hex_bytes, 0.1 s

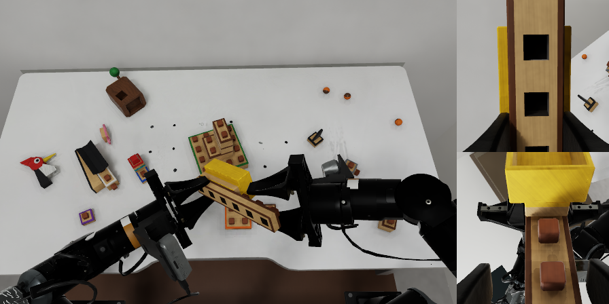R 43 509 161, -91 39 12, 28 82 -51, 57. L -49 578 206, 84 5 53, 28 81 -52, 31. Camera 850, -1 90 44, 100 1 0

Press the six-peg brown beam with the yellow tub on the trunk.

7FD8008177FB80380876D800800800800800800FFF
